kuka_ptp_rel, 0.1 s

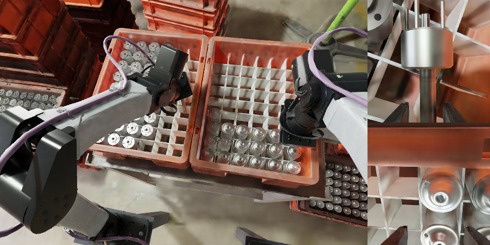R joints 10 94 70 -61 3 99, 303 -191 112, 8 -4 -100, -100 0 -8, 40. L joints -18 103 62 -18 -8 -41, 413 115 72, 53 -3 -85, 34 -90 25, 24. Camera 94 -15 666, 33 15 -93, 17 -98 -10

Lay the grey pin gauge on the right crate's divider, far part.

R: PTP_REL {A1 0.17, A2 0.12, A3 0.15, A4 -0.16, A5 0.00, A6 -0.05}
R: GRIP(38.8)
L: PTP_REL {A1 0.02, A2 -0.05, A3 -0.01, A4 0.00, A5 0.01, A6 0.02}
L: GRIP(22.7)
